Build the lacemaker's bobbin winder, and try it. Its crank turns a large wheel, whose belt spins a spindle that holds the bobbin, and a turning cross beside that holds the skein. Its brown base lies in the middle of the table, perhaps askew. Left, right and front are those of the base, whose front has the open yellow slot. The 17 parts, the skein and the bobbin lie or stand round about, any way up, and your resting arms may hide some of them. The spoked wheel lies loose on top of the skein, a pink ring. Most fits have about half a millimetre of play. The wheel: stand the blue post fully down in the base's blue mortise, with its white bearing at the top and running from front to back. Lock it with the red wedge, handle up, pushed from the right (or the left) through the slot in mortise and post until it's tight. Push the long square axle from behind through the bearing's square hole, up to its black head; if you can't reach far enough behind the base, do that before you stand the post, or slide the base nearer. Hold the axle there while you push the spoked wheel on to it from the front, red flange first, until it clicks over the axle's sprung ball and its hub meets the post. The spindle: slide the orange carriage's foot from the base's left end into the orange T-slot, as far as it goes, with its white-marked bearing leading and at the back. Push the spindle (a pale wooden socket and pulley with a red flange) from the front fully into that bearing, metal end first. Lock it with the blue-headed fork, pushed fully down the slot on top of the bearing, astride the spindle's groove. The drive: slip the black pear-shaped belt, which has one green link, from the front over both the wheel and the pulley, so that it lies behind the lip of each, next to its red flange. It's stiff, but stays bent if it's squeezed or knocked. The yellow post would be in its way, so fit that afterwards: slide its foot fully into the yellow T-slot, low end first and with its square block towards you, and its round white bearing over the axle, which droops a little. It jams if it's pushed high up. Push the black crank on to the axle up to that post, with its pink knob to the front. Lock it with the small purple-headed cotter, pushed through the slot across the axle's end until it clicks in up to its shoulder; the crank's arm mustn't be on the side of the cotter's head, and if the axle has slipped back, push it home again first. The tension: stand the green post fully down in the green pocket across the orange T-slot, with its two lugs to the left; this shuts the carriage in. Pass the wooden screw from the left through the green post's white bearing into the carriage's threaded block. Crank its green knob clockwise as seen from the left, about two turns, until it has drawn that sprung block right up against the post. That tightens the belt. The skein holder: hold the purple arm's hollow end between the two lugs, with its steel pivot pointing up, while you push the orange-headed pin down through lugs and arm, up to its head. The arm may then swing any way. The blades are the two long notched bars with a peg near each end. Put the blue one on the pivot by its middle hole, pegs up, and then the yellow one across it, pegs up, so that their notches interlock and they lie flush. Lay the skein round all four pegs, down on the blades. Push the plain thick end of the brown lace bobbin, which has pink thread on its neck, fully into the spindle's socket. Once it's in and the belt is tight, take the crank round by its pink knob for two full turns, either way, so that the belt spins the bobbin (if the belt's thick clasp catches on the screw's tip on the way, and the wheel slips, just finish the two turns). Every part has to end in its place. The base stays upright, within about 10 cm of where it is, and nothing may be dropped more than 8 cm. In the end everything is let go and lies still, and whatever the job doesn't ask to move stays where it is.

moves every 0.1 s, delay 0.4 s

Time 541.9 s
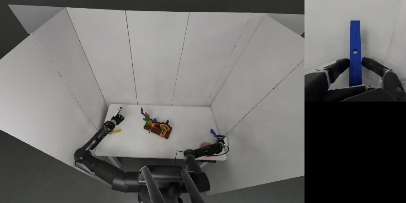C550 R663789388475570566594500535017e582763334 L436723421542459581477582553028e392715318

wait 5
R500495500
R501490500
R500482501
R500474501500500499490
R493465500502497497490
R485462499503494497490
R472462493503489494490
R461462490504485492490
